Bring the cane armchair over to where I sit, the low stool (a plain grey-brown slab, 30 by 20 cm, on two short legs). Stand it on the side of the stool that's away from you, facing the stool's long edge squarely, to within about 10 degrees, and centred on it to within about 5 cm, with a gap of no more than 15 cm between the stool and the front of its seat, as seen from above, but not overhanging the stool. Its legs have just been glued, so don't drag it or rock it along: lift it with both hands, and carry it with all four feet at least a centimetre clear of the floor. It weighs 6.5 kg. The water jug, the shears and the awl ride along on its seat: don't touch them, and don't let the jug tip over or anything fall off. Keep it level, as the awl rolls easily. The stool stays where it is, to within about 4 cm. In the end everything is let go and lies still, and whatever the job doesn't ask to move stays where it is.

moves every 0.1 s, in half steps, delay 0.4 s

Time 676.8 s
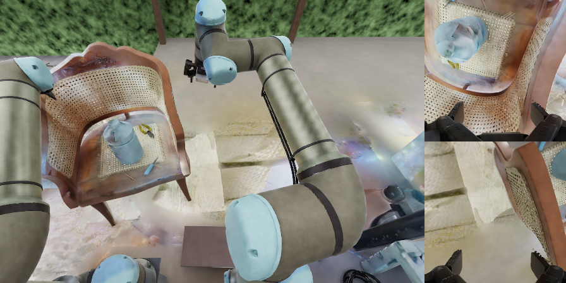C550 R485609421488590542402482509088 L343610387492589545419520446088

R408520559497504504500 L434520534499484494500
R418524556497502504500 L441524531499486494500
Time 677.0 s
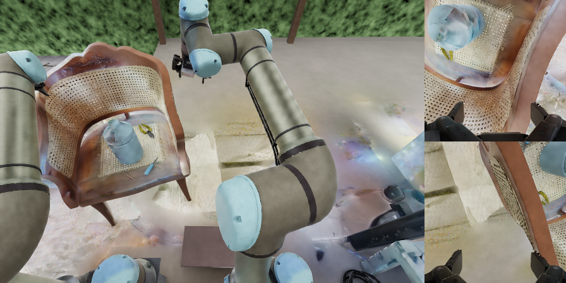C550 R473610429486590541402480510088 L335610391491589544423522440088

R437528546498502502500 L457528527498488496500
R450530540498502504500 L466528522500488496500
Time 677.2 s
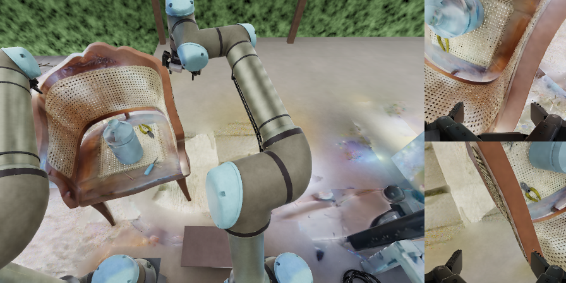C550 R464611435485590541403479512088 L327611395490590543428523435088

R471528526 L482522514500492498500
R482522516 L489516511
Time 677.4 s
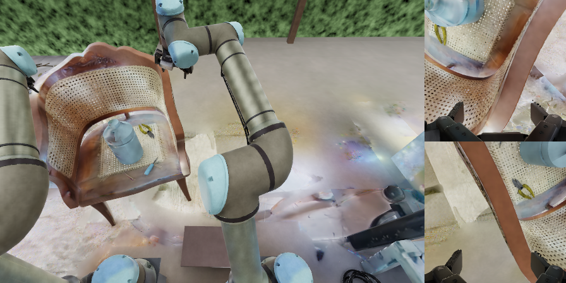C550 R456612440484590540403478513088 L322613397490590542431525432088

R493514507 L497510506
R497508504 L498506502
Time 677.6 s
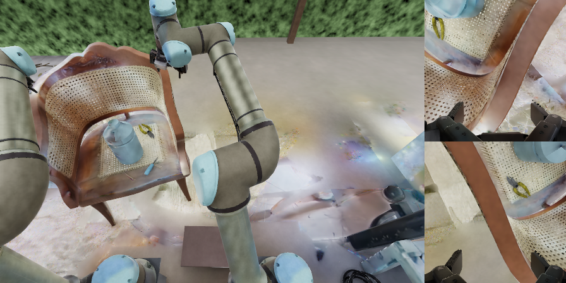C550 R451615444484590540404477514088 L319616400490590541434525429088

hold
hold
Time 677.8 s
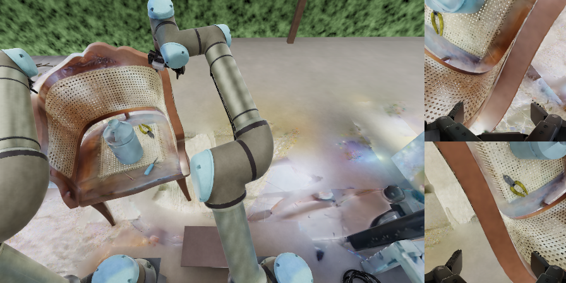C550 R449617445483590539404476514088 L318617400489590542435526428088

hold
hold
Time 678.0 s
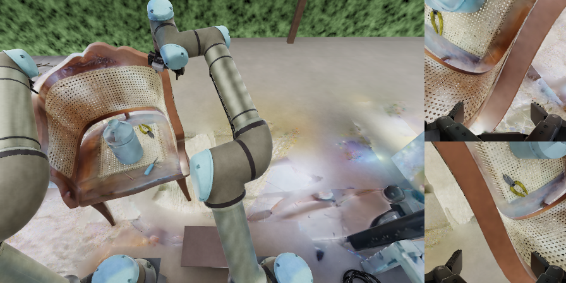C550 R449618446483590539404476514088 L317618401489590541435525428088

R492516503500502500500 L495514505500496498500
R487528508498504502500 L491528507
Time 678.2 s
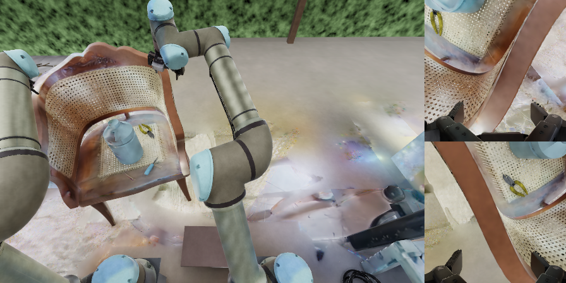C550 R449618446483590539404476514088 L317618401489590541435525428088

R482548514498510504500 L486550514500490496500
R482558520497512506500 L486558518501488494500
R484564522497518506500 L489562524503480492500
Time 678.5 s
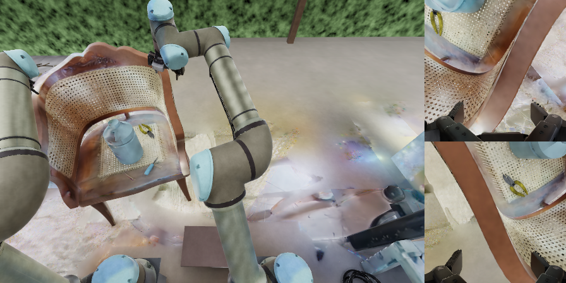C550 R448619446483590539404476515088 L317619401489590541436526427088

R487558524495520509500 L491560525503478490500
R490546519497520508500 L494548521501478490500
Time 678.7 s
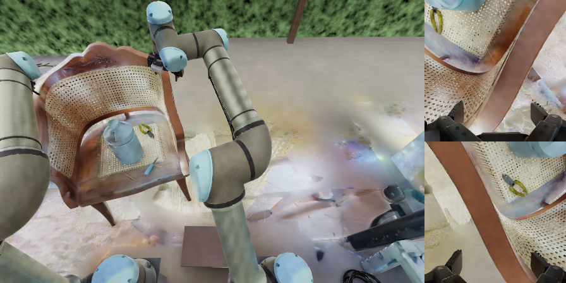C550 R447623448483590539405474518088 L316623402489590541439527426088

R494536515497516508500 L496536515501482492500
R499518506498510504500 L499518508502490496500
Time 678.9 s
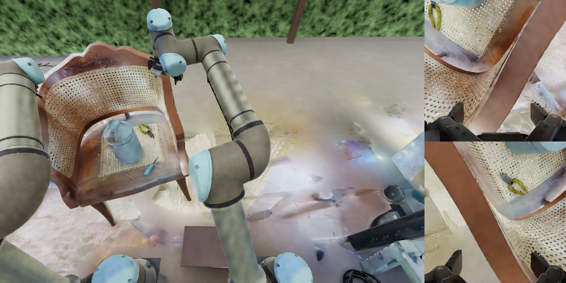C550 R445629450483590539407472523088 L315628404489590542444529422088

R500504502 L498510504
R500500500500500500474 L500502502500502500474
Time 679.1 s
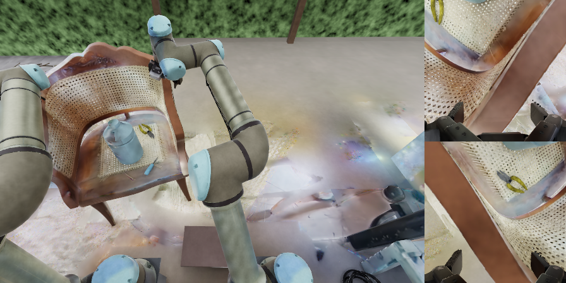C550 R444633452483590539409470529088 L314632406489590541451531419088

R500500500500500500474 L500502500500502500474
R500500500500500500476 L500500500500500500475
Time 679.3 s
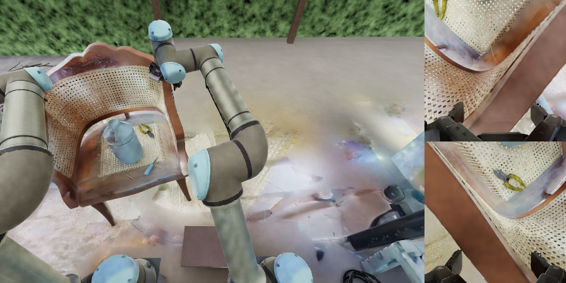C550 R444635452483590539411469532088 L314634407489590541453532418088

R500498500500500500491 L500500500500500498489
R500498500500500500490 L500500500500500498489
